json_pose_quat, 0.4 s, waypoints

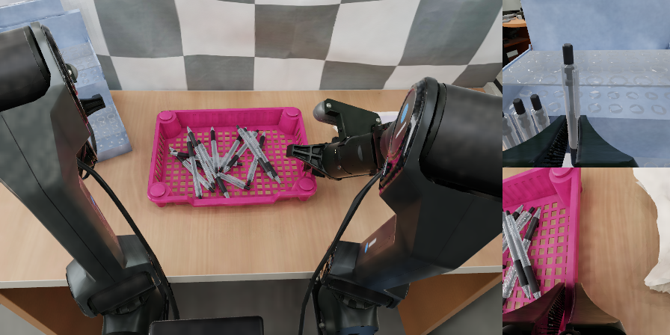R 239 -132 44, 50 34 -80, 4 -93 -37, 7. L 324 343 121, 81 50 -30, 51 -86 -3, 9. Camera -192 1 581, 62 -3 -78, -2 -100 2
{"right": {"position": [0.239, -0.132, 0.044], "rotation": [0.188, -0.948, 0.032, -0.257], "gripper": 0.007}, "left": {"position": [0.324, 0.343, 0.121], "rotation": [0.170, -0.781, -0.205, -0.566], "gripper": 0.009}}

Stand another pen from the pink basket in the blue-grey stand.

{"right": {"position": [0.236, -0.131, 0.041], "rotation": [0.190, -0.949, 0.033, -0.248], "gripper": 0.001}, "left": {"position": [0.320, 0.343, 0.105], "rotation": [0.160, -0.781, -0.212, -0.565], "gripper": 0.005}}
